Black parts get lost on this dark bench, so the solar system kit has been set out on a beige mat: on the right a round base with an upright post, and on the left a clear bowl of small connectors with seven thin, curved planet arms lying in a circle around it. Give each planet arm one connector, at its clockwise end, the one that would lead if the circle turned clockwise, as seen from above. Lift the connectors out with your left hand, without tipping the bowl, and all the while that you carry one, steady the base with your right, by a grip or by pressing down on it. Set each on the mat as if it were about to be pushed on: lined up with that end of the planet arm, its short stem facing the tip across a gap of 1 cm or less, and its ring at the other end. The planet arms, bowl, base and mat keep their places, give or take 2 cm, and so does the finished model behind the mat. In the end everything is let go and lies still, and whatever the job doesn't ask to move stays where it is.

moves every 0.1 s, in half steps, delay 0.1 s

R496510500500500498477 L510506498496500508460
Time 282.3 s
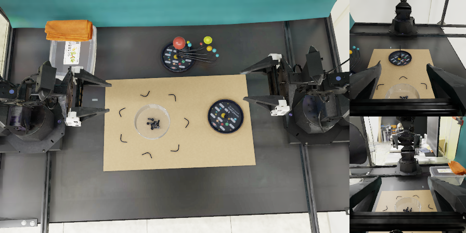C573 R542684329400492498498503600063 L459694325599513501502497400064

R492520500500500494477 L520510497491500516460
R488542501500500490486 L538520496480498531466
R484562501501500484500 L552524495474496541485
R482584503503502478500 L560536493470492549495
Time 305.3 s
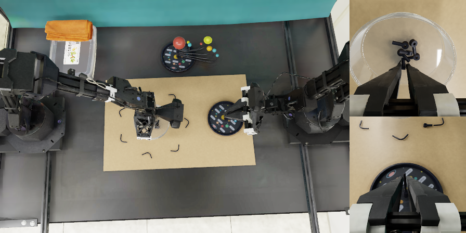C573 R541754331414551500501501600001 L478764326501600499494499400005

hold
hold
L500500500500500500504
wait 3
L502490500
L500482500
L496460498500518498500
L494440498500536496500
L478430495500566494500
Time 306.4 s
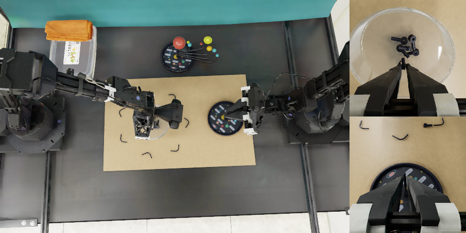C573 R541754331414551500501501600001 L477762326499600499488499401004

L456436494500586496500
L436458489502596496500
L422476488502598498500
L421504486502600498500
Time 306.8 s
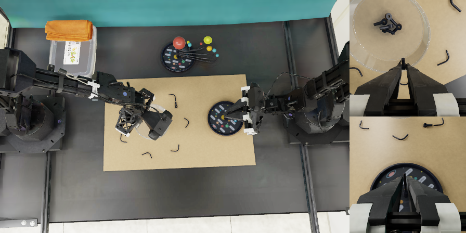C573 R541754331414551500501501600001 L468753325501600499433500426004

L422522488500600498500
L438540493500600498500
L454548494502598498500
L470544495502580500500
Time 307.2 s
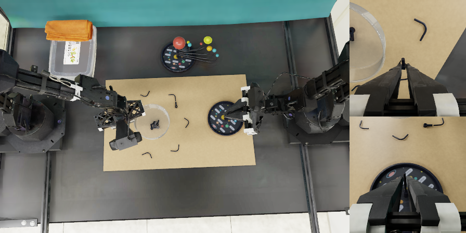C573 R541754331414551500501501600001 L458757324502600499404502473004

L480538495500560500500
L486526497500532502500
L486516499500514504500
L486510499500504506500
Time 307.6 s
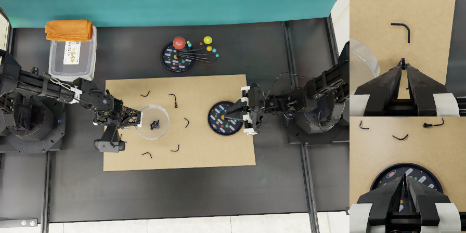C573 R541754331414551500501501600001 L456761324504600499400504506004

L488510499
L490508500
L488508499
L492506498
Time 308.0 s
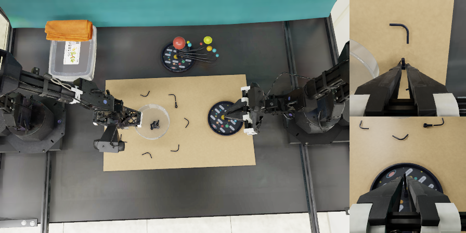C573 R541754331414551500501501600001 L456762324503600499400503507004

L492504500
L496502498
hold
hold
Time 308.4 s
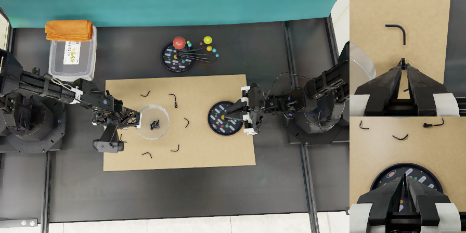C573 R541754331414551500501501600001 L455763324502600499400502507004

hold
L498506496
L496512492502502500500
L498514494
L500512496
L500506500
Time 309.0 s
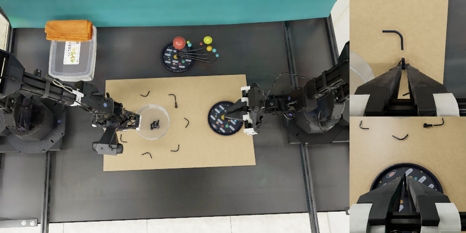C573 R541754331414551500501501600001 L454764322501600499400501509004

hold
hold
hold
hold
L502500502500500500514
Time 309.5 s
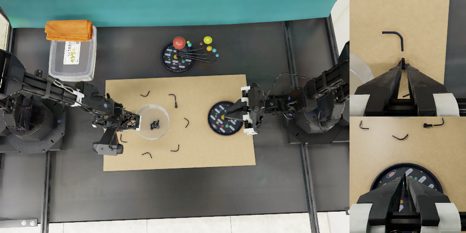C573 R541754331414551500501501600001 L454765322501600499400501508004

L502500502500500500513
L502500500500500500509
hold
hold
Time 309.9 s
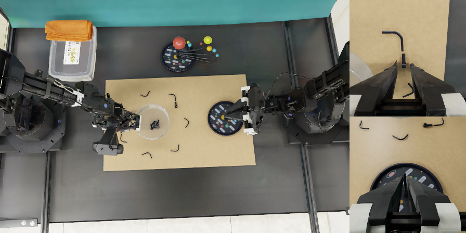C573 R541754331414551500501501600001 L454765322501600500400501508016

hold
L502494500
L500490500
L502478500500486500500
L508466500500474498500
L518454501498444498500
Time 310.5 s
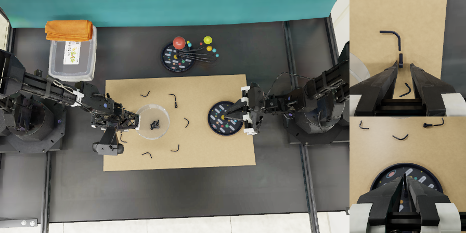C573 R541754331414551500501501600001 L453764323499600500400499503016

L528448501498422498500
L542448502498404498500
L554450505498394496500
L562458505498390494500
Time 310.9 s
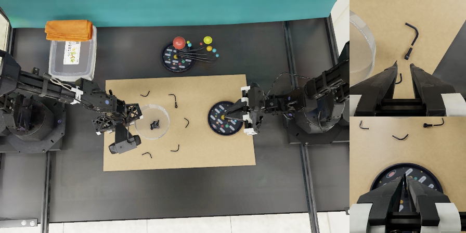C573 R541754331414551500501501600001 L457757322498600499411498455016

L562470507498390496500
L566478507496390496500
L566484507496390496500
L566488509498390496500
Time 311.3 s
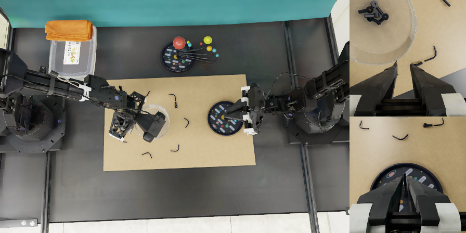C573 R541754331414551500501501600001 L466753323500600498461499408016

L566490509498390496500
L564494509498390496500
L562496509500390496500
L554496511500396496500
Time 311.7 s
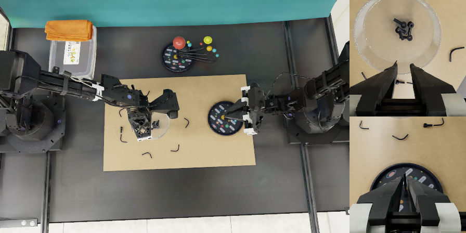C573 R541754331414551500501501600001 L476753323502600498531498405016

L548496508502404494500
L538494508502430494500
L530494505502452496500
L522490503500476494500
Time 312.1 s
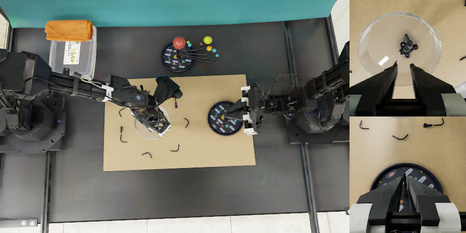C573 R541754331414551500501501600001 L482755324503600501577498436016

L516490503500490496500
L514488503
L514488501
L512488503
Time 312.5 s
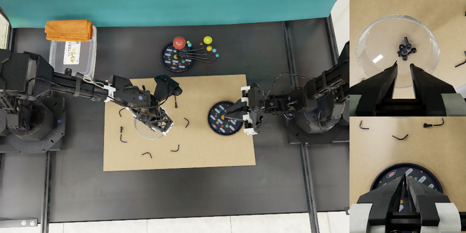C573 R541754331414551500501501600001 L482755324502600501581499442016

L512488501
L510490502
L506492500
L504494502
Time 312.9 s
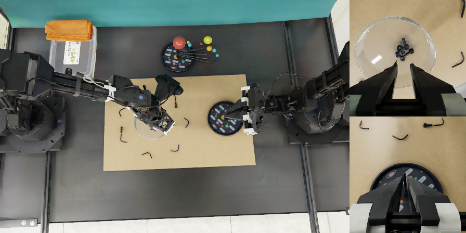C573 R541754331414551500501501600001 L484754324504600501581498442016

L502494502
hold
hold
hold
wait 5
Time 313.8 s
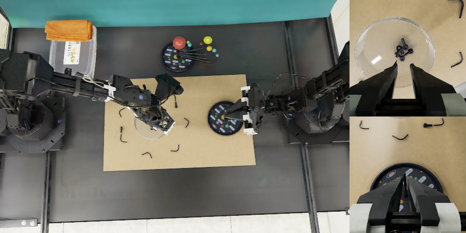C573 R541754331414551500501501600001 L484754324504600501581497442016

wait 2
L502508506500508502494
L507512512500514504494
L505522516498516508493
L503530518498514510500
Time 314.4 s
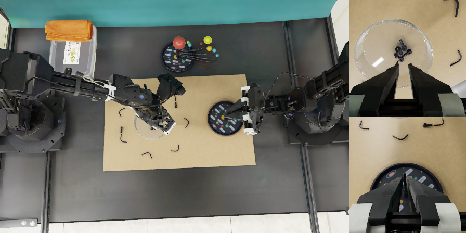C573 R541754331414551500501501600001 L485753325504600501578497437010

L499536512498512508500
L498536506498512506500
L498534502500506506500
L496532504
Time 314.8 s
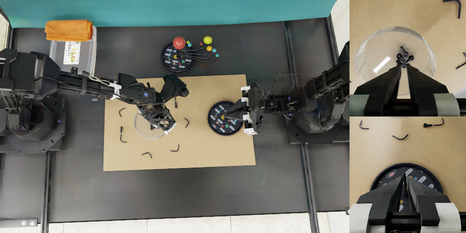C573 R541754331414551500501501600001 L486756326502600500573499431005

L496526504
L498518502
L496516502
L496516502
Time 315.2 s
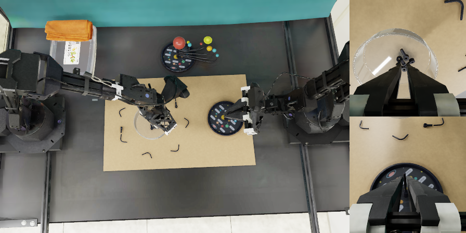C573 R541754331414551500501501600001 L486758327501600500572499431005

L498512502
L498508502
hold
hold
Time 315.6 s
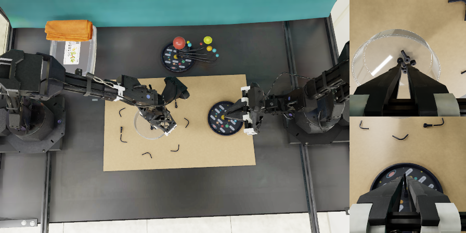C573 R541754331414551500501501600001 L485760327500600500572500431005

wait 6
L500504500
L498508500
L498510502
L496512500
L498512500
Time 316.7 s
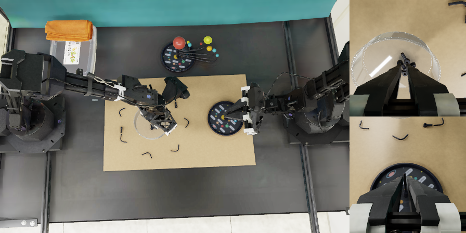C573 R541754331414551500501501600001 L486761327500600500573500431005

L494512500
L494508500
L494504500
L494504500
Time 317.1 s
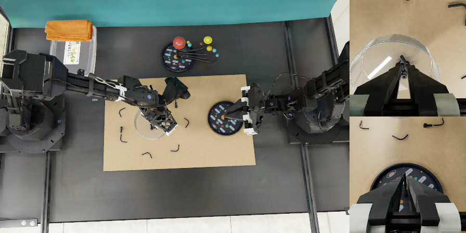C573 R541754331414551500501501600001 L486762327501600500573500431005

L492504500
L494504500
L494504500
L494502500
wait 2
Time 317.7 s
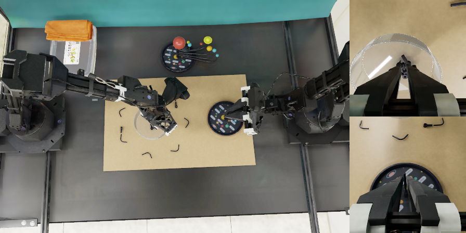C573 R541754331414551500501501600001 L485762327500600500573500431005

hold
hold
L500500500500502500495
L502498500500500498495
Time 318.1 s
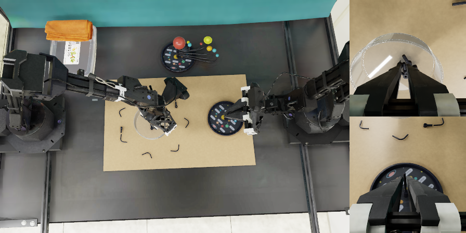C573 R541754331414551500501501600001 L485763327500600500573500431003

hold
hold
hold
L500498498500500500504
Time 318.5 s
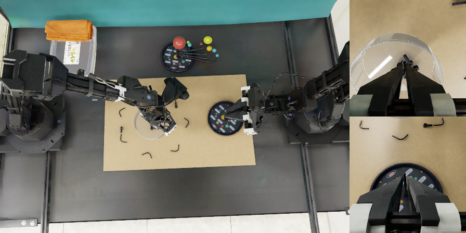C573 R541754331414551500501501600001 L485763327500600500572500431000

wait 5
L508496506498488500514
L515492515498476500510
L519488517500470498506
L521486517500470498500
L515496511500482500500
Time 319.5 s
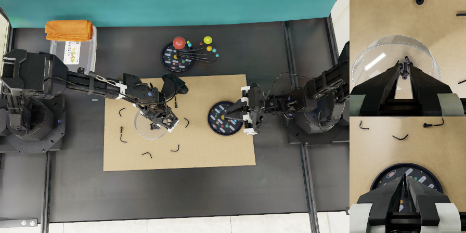C573 R541754331414551500501501600001 L486761329500600499581500441010

L512504507500492500500
L508508504
L508506504
L510502502
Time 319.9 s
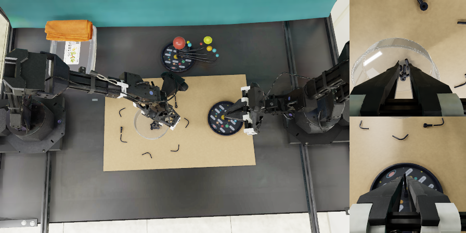C573 R541754331414551500501501600001 L487761329499600499584501445010

L510502502
L510502504
L508502502
L508500504
L504500502
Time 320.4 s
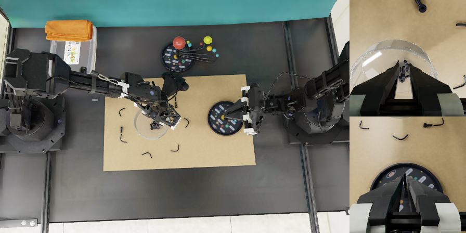C573 R541754331414551500501501600001 L487762330499600499584500446010

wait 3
L500506500
L502510498
L502510498
L500510498
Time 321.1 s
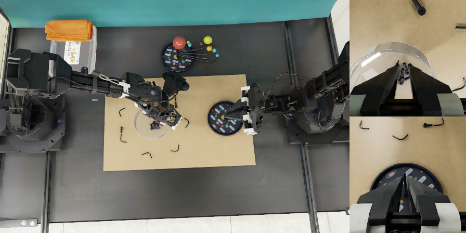C573 R541754331414551500501501600001 L488763330499600499584500446010

L500508498
L500508498
L496506496
L496504494
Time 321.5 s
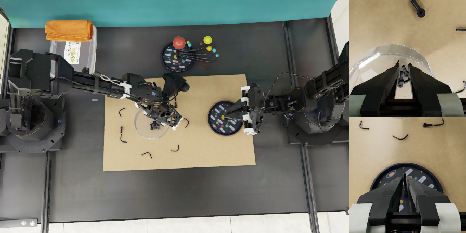C573 R541754331414551500501501600001 L488764330500600499584500446010

L496502494
L494502494
L494502494
L494502494
L494502496
L494502498
L494502498
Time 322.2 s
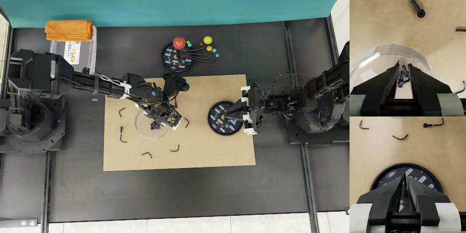C573 R541754331414551500501501600001 L488764330500600499585500447010

hold
hold
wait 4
L502498498500500498495
L502498500500500498495
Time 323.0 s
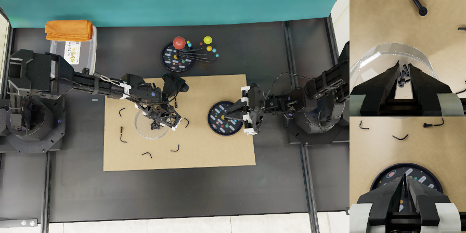C573 R541754331414551500501501600001 L488765329499600499584500446008

L502498500500500498495
hold
hold
hold
L502498500500500500504
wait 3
L500490502
L500482500
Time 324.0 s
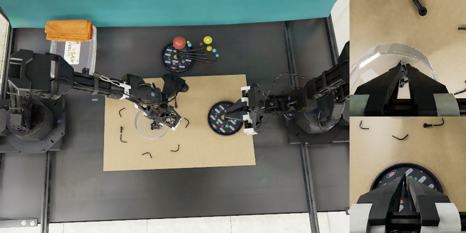C573 R541754331414551500501501600001 L488765329500600499584500446005

L502472498
L502468498
L491456476500514498500
L484444455500528496500
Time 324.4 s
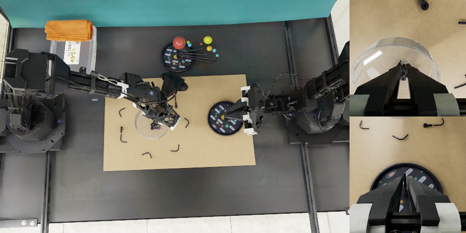C573 R541754331414551500501501600001 L486761329499600499584501446005

L468452424500550498500
L452468408500564500500
L445492399502570500500
L443508399502572500500
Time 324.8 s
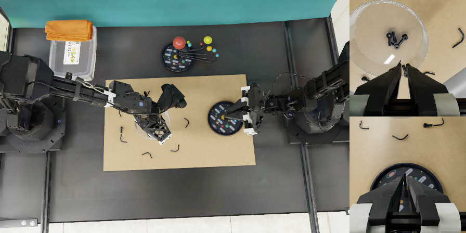C573 R541754331414551500501501600001 L481753316500600499563499423005

L450532409502572500500
L454550420500572500500
L470554450500560500500
L483554475502548502500
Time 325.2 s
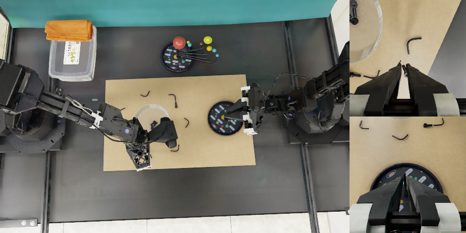C573 R541754331414551500501501600001 L473757300502600499523499403005

L490546496502524504500
L494536502502510504500
L498532506
L502530506
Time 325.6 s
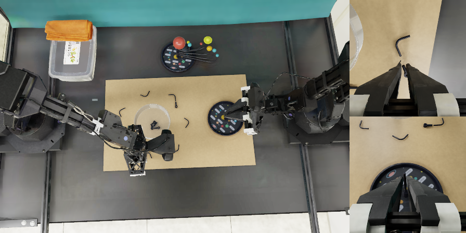C573 R541754331414551500501501600001 L472761298502600499508499400005

L500526506
L500520506
L500516506
L500514504
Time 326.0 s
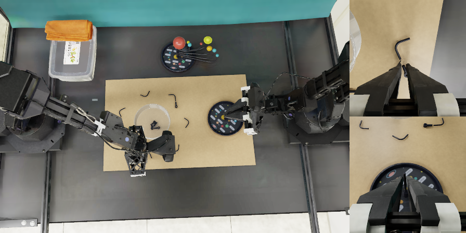C573 R541754331414551500501501600001 L472763298502600499507499400005

L500514506
L500514506
L500510506
L502506504
L502502504
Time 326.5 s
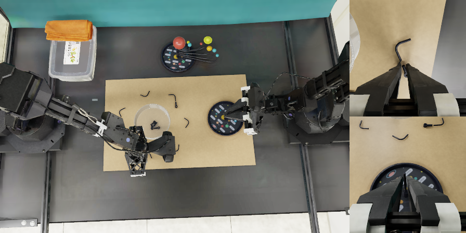C573 R541754331414551500501501600001 L471765298500600500507500400005

hold
hold
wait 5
L502498498500500500514
L502500498500500500514
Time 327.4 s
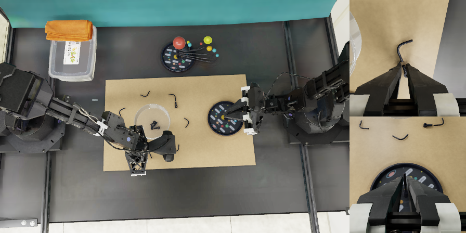C573 R541754331414551500501501600001 L472765298500600500507500400006

L500498498500500500510
hold
hold
hold
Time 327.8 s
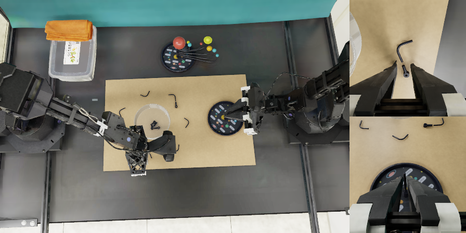C573 R541754331414551500501501600001 L472765298500600500507500400017

hold
L500496498
L500492500
L500482500500488500500
L502474500500476500500
L506460504498450498500
L509454510498430498500
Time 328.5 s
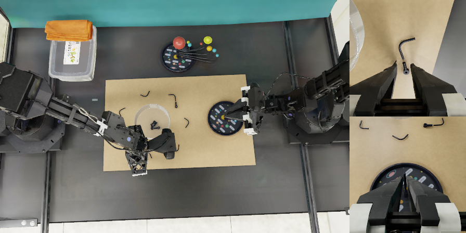C573 R541754331414551500501501600001 L471763298498600500518501402017

L515454523498410498500
L518456533500400498500
L524464539500396498500
L526468543500394498500
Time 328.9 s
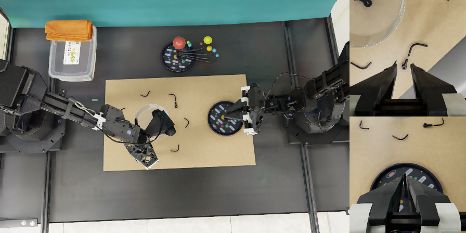C573 R541754331414551500501501600001 L473757302498600500568501427017

L526474545500394498500
L526478545500394498500
L526482543500394498500
L526488543500394498500
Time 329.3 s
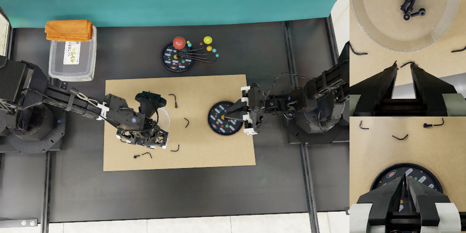C573 R541754331414551500501501600001 L478754309499600499599501486017

L524492543500394500500
L522498543500396502500
L522504543500396502500
L522506541500396502500
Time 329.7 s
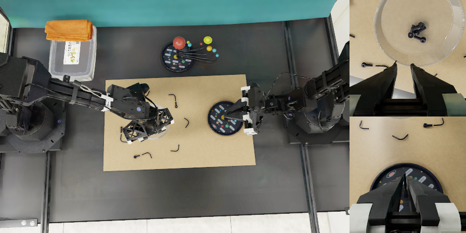C573 R541754331414551500501501600001 L482752316501600499586500551017

L516506533498402504500
L515506529498410504500
L509504520500434502500
L505506516500454502500
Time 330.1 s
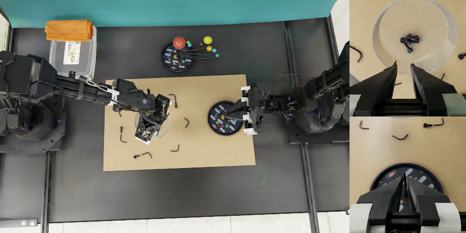C573 R541754331414551500501501600001 L485753321501600499543501591017

L502504508500476502500
L500504506500490502500
L498504506
L498504506
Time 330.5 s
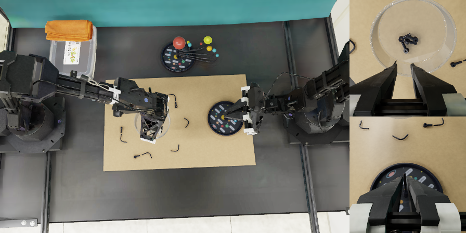C573 R541754331414551500501501600001 L486753322501600499529501596017

L498502506
L496502504
L498502504
hold
hold
